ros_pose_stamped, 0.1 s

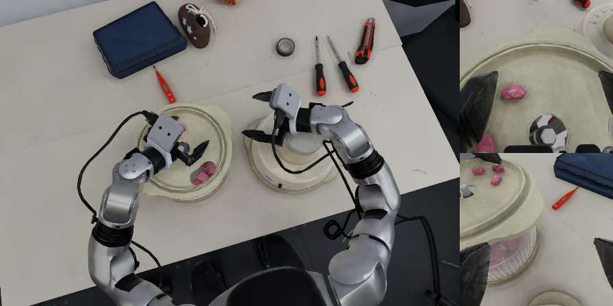R 364 -93 175, 50 78 -38, 82 -56 -6, 83. L 365 46 181, 48 -72 -51, -82 -57 4, 82. Camera 138 30 831, 24 -7 -97, -30 -95 0
right_pose: {position: {x: 0.3644, y: -0.0929, z: 0.1750}, orientation: {x: -0.742, y: -0.371, z: -0.482, w: 0.283}}
right_gripper: {position: 0.0829}
left_pose: {position: {x: 0.3655, y: 0.0464, z: 0.1813}, orientation: {x: 0.775, y: -0.392, z: 0.431, w: 0.245}}
left_gripper: {position: 0.0823}

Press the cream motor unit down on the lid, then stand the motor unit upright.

right_pose: {position: {x: 0.3471, y: -0.1186, z: 0.1993}, orientation: {x: -0.694, y: -0.390, z: -0.530, w: 0.292}}
right_gripper: {position: 0.0834}
left_pose: {position: {x: 0.3618, y: 0.0201, z: 0.1882}, orientation: {x: 0.742, y: -0.435, z: 0.437, w: 0.262}}
left_gripper: {position: 0.0833}
